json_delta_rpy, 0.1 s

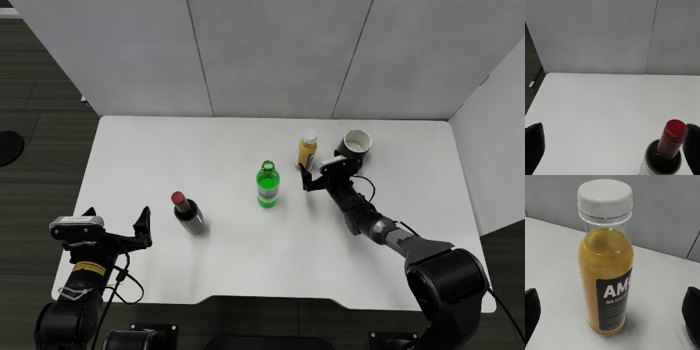R 470 -108 140, 85 37 -37, 40 -92 0, 100. L 238 318 334, 89 6 -46, 6 -100 -2, 100. Camera 56 21 942, 42 3 -91, 4 -100 -1

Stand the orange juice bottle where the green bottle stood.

{"right": {"position": {"x": 9.4, "y": 5.4, "z": -4.2}, "rotation": {"roll": 0.0, "pitch": 0.0, "yaw": 0.1}, "grip": 1.00}, "left": {"grip": 1.00}}
